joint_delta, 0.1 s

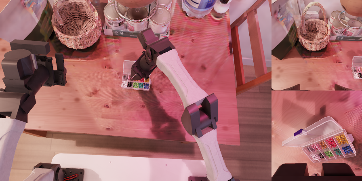R joints 31 147 140 -72 -18 67, 400 43 81, 0 37 -93, -57 -77 -30, 2. L joints -1 71 72 -39 0 0, 343 296 257, 78 -2 -62, -2 -100 0, 74. Camera 72 13 933, 31 1 -95, 6 -100 1

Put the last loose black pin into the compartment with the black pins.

R492459406582480574498
